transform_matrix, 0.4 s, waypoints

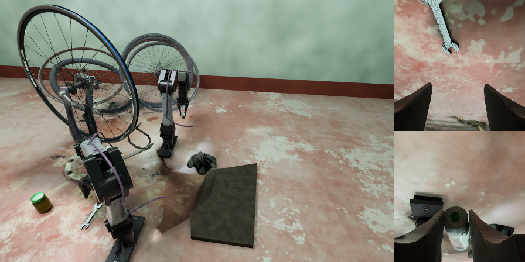R -47 -556 123, -2 11 -99, -98 -18 0, 27. L 161 217 128, 11 3 -99, -97 23 -10, 57. Camera -335 727 817, 12 -83 -54, -99 -15 0
right matrix: 0.178 -0.984 -0.018 -0.047 -0.978 -0.179 0.108 -0.556 -0.109 -0.002 -0.994 0.123; gripper: 0.027
left matrix: -0.222 -0.969 0.110 0.161 -0.974 0.226 0.027 0.217 -0.052 -0.101 -0.994 0.128; gripper: 0.057

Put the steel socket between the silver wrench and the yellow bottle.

right matrix: 0.459 -0.888 0.024 0.070 -0.886 -0.455 0.094 -0.441 -0.072 -0.064 -0.995 0.177; gripper: 0.000
left matrix: -0.684 -0.714 0.147 0.084 -0.717 0.621 -0.317 0.186 0.135 -0.322 -0.937 0.193; gripper: 0.058
